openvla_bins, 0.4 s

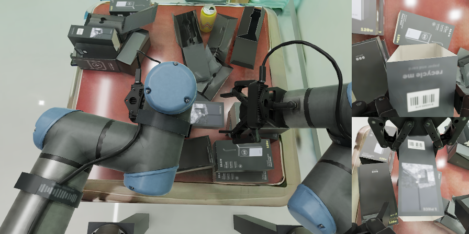R 117 -8 581, -63 4 77, 6 -99 10, 87. L -2 -10 624, 1 11 99, 6 -99 11, 68. Camera 867, 0 -32 -95

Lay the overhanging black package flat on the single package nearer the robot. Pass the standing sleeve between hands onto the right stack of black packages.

112 129 148 128 128 128 254 128 128 128 128 128 128 84
